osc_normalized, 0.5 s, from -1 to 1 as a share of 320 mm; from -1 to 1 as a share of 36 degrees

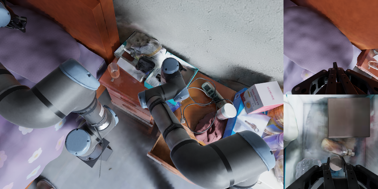R 532 127 47, 14 0 -99, 0 -100 -1, 35. L 272 806 362, 20 11 -97, 59 -81 3, 0. Camera 65 1 1072, 31 20 -93, 54 -84 0

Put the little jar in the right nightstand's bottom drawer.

[-0.082, -0.031, 0.231, 0.000, 0.000, 0.000, 1.00, 0.000, 0.000, 0.000, 0.000, 0.000, 0.000, 1.00]
